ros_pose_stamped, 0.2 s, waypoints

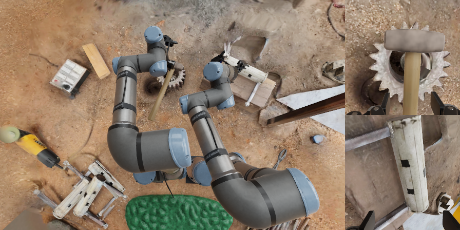R 512 -329 287, 31 -62 -72, 55 -50 67, 88. L 581 68 216, 4 -11 -99, -30 -95 9, 57. Camera 98 3 1133, 21 2 -98, 2 -100 -1
right_pose: {position: {x: 0.5120, y: -0.3289, z: 0.2874}, orientation: {x: 0.866, y: 0.334, z: 0.037, w: 0.370}}
right_gripper: {position: 0.0876}
left_pose: {position: {x: 0.5811, y: 0.0676, z: 0.2161}, orientation: {x: 0.987, y: -0.149, z: 0.028, w: 0.049}}
left_gripper: {position: 0.0573}

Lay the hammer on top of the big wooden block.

right_pose: {position: {x: 0.5699, y: -0.3675, z: 0.2569}, orientation: {x: 0.825, y: 0.383, z: -0.040, w: 0.413}}
left_pose: {position: {x: 0.6184, y: 0.0382, z: 0.1726}, orientation: {x: 0.983, y: -0.177, z: -0.010, w: 0.043}}
left_gripper: {position: 0.0576}
